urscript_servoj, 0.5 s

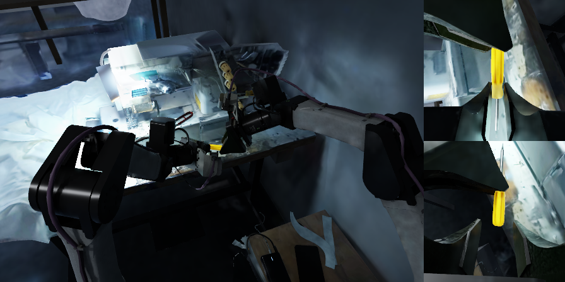R joints 31 137 116 -24 -45 -30, 447 86 89, 6 86 -51, 99 -12 -8, 42. L joints -11 106 49 25 40 87, 446 141 79, 52 -76 -40, -54 7 -84, 15. Camera -105 122 664, 70 0 -71, 0 -100 0
servoj([0.5472, 2.3995, 2.0212, -0.4164, -0.7797, -0.5275]) # right
rq_move(132) # right
servoj([-0.1900, 1.8474, 0.8596, 0.4444, 0.7023, 1.5250]) # left
rq_move(211) # left

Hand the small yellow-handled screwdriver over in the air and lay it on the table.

servoj([0.5710, 2.4437, 2.0704, -0.3951, -0.7424, -0.4769]) # right
rq_move(134) # right
rq_move(255) # left
